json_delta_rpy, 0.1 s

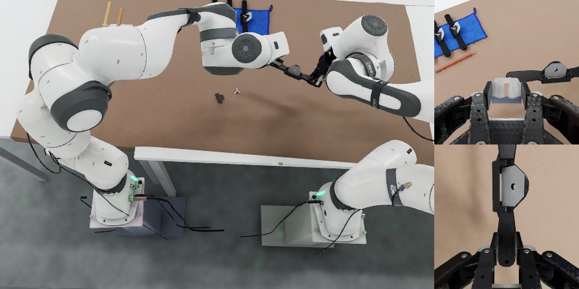R 366 -278 150, 17 17 -97, 92 -38 9, 24. L 397 -102 219, 56 -25 -79, -46 -89 -4, 44. Camera -299 25 1114, 37 2 -93, 7 -100 1

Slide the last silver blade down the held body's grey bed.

{"right": {"grip": 0.00}, "left": {"position": {"x": -3.0, "y": -12.3, "z": -1.7}, "rotation": {"roll": -0.5, "pitch": -1.0, "yaw": 0.6}, "grip": 0.04}}
